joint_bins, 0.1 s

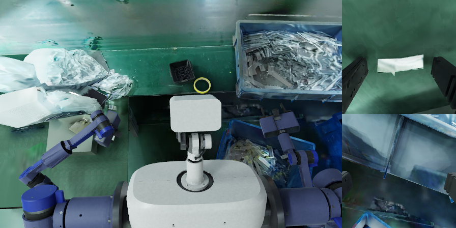R joints -84 68 107 -133 20 28 -10, 437 -435 95, 93 -1 -37, 10 -95 29, 82. L joints 12 61 -34 -107 -43 101 55, 354 343 19, -1 0 -100, -92 39 1, 55. Camera 14 59 1218, 35 -1 -94, -4 -100 -1

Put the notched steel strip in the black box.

128 128 128 128 128 128 128 255 129 129 128 128 129 128 125 170
